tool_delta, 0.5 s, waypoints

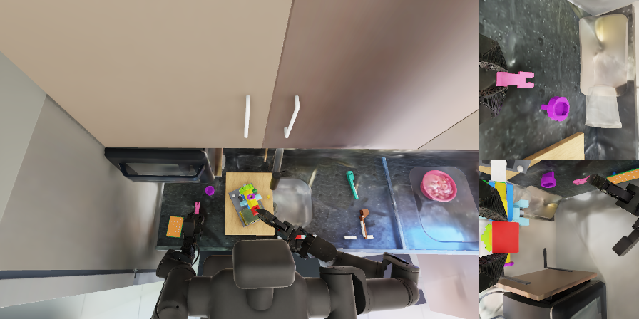R 92 1133 226, -81 2 59, 0 -100 3, 40. L -204 1307 249, 1 61 79, 100 2 -2, 19. Camera 1347, 1 92 39, 100 -1 0

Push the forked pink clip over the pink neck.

R500500500500500500460 L530529442485552537481
